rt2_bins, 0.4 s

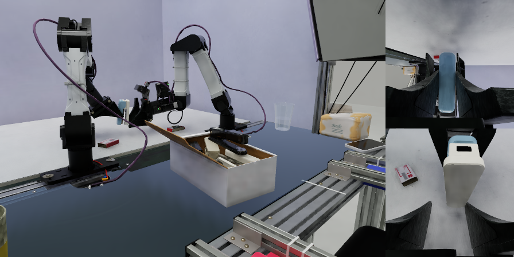R 270 -12 47, 25 96 -13, 97 -26 -1, 62. L 295 24 77, -17 -49 -85, 95 -30 -1, 28. Camera -767 615 331, 70 -67 -25, -69 -72 0

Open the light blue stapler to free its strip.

0 129 128 127 129 128 127 198 127 129 128 128 129 128 255
